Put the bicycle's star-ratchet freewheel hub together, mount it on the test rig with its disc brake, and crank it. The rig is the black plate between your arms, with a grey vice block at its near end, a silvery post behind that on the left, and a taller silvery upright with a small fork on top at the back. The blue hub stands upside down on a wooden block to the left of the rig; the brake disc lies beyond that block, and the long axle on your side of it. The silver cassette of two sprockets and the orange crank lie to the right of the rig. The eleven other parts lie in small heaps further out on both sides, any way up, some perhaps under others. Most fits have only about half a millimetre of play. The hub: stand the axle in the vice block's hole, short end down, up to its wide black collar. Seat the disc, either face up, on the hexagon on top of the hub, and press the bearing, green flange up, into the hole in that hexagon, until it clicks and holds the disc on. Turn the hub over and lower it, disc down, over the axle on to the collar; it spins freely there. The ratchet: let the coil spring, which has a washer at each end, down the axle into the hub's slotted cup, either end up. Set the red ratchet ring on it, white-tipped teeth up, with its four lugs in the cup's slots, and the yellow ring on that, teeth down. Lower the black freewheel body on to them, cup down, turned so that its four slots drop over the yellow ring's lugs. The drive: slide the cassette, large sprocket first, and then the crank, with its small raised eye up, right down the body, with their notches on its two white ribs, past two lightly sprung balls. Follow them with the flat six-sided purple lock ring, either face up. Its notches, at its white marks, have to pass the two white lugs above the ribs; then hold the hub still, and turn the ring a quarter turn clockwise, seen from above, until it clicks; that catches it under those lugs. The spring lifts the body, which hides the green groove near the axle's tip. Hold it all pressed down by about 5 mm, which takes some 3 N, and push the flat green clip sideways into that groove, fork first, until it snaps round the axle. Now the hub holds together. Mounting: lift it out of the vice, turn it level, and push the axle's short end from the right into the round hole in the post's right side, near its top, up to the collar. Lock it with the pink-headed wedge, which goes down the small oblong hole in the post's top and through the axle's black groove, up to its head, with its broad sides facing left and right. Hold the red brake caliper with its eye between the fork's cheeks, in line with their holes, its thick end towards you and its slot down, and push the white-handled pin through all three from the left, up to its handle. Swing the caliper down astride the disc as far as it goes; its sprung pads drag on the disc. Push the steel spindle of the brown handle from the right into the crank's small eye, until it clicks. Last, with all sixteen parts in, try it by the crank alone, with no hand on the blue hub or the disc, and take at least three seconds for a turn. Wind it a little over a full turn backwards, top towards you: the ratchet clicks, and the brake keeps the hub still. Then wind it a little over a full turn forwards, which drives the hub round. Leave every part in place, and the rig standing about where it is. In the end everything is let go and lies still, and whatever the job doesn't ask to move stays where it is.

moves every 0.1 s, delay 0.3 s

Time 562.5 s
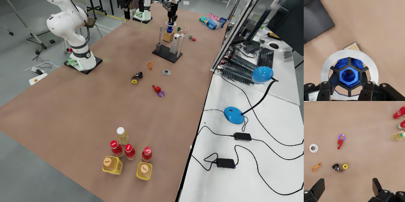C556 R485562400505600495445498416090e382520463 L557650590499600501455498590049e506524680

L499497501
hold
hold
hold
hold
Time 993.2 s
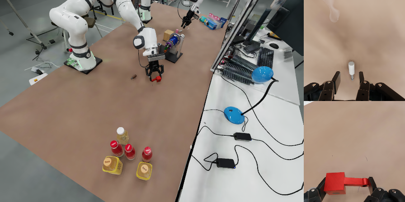C556 R518679421520579442406498465077e427576524 L603681643462591483541500409039e540541675

R498507495498494499490
R499506495500497499490
R500506496
R500505496
R501503496
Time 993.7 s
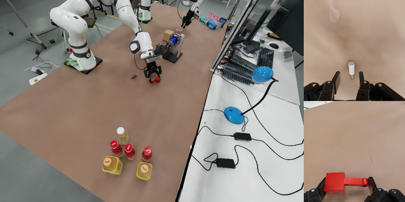C556 R518683421530573439412496453077e428576523 L603681643462591483541500409039e540541675

R502501496
R502500496
R502499496
R502499497
R502499497
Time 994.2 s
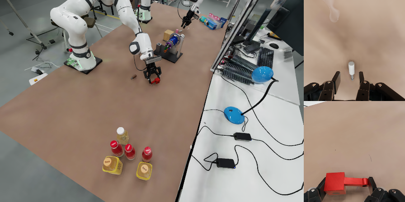C556 R517685421530574439412496453077e429576522 L603681643462591483541500409039e540541675

R502499498
hold
hold
hold
hold
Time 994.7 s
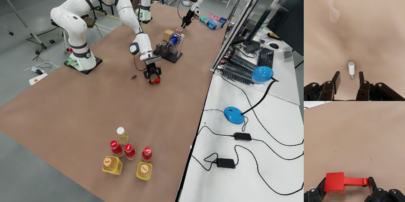C556 R518685420531573440412498452077e430575521 L603681643462591483541500409039e540541675

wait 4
R499503499
R499505499
R499507499
R499509498
R500510496
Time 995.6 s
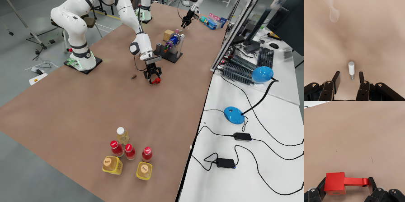C556 R518685421532574440413498451077e431574520 L603681643462591483541500409039e540541675

R500510495
R501508495
R502505495
R503503496
R503503496
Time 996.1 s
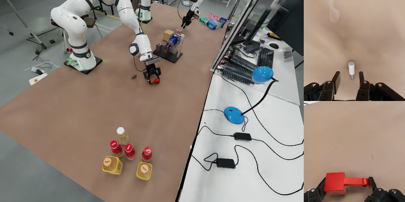C556 R517687421531574440413498451077e431575520 L603681643462591483541500409039e540541675

R503503496
R502503496
R502503496
R501503496
R501502498
hold
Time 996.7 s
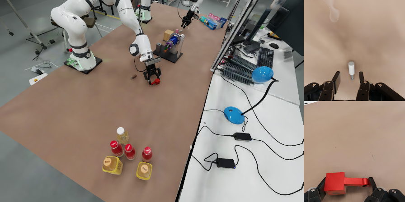C556 R518688421532574440413498451077e432575519 L603681643462591483541500409039e540541675

hold
hold
hold
hold
R499500501500500500514
